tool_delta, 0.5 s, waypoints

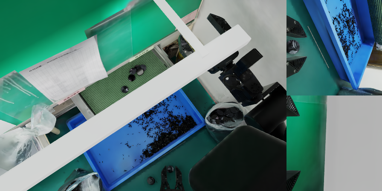R 136 604 412, -60 -14 79, 80 -5 60, 103. L 127 1180 18, 3 53 85, 100 1 -4, 41. Camera 1214, 0 95 30, 100 0 0

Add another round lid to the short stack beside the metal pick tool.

R500500500500500500500 L595481469502499498501
